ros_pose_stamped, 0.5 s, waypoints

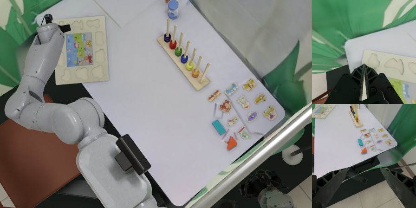R 387 -242 181, 21 53 -82, 93 -37 0, 78. L 131 717 36, 17 50 -85, 94 -34 -1, 0. Camera 15 -169 1780, 15 21 -97, 81 -59 0
right_pose: {position: {x: 0.3866, y: -0.2417, z: 0.1806}, orientation: {x: -0.791, y: -0.533, z: -0.247, w: 0.168}}
right_gripper: {position: 0.0777}
left_pose: {position: {x: 0.1310, y: 0.7167, z: 0.0359}, orientation: {x: -0.786, y: -0.552, z: -0.222, w: 0.165}}
left_gripper: {position: 0.0000}

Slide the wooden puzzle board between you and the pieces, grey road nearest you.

right_pose: {position: {x: 0.3866, y: -0.2416, z: 0.1806}, orientation: {x: -0.791, y: -0.534, z: -0.247, w: 0.168}}
right_gripper: {position: 0.0782}
left_pose: {position: {x: 0.1294, y: 0.7453, z: 0.0367}, orientation: {x: -0.754, y: -0.592, z: -0.225, w: 0.174}}
